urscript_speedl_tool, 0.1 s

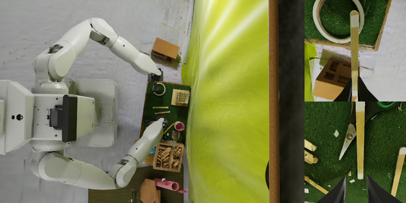R 79 1966 -104, 0 100 0, -7 0 100, 28. L 37 1899 207, 0 100 0, -100 0 0, 8. Base. Camera 1999, 1 100 2, 100 -1 0

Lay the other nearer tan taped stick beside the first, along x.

speedl(in_tool([0.007, 0.013, 0.006, 0.00, 0.00, 0.00]), a=5) # right
rq_move(176) # right
speedl(in_tool([0.005, 0.003, 0.001, 0.00, 0.00, 0.00]), a=5) # left
rq_move(236) # left
set_base([0.000, 0.000, 0.00])
